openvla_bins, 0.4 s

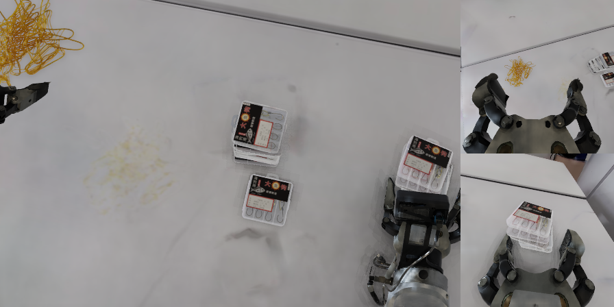R 296 46 1027, 19 -86 48, 97 11 -20, 101. L -289 -116 864, 37 -57 73, 89 45 -10, 120. Camera 1031, 0 -25 -97

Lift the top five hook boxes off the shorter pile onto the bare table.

128 128 128 127 128 128 255 128 128 128 128 128 128 255
